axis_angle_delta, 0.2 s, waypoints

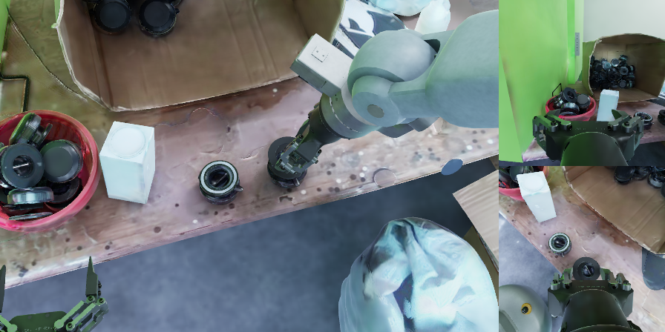R 537 -125 87, 26 27 -93, 71 -71 -1, 57. L 425 215 154, 96 -12 -24, -12 -99 1, 103. Camera 99 39 953, 44 -11 -89, -23 -97 0

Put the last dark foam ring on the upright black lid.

right position: -0.2 3.2 0.1; rotation: 0.00 -0.02 1.00 3.5; gripper: 4.6
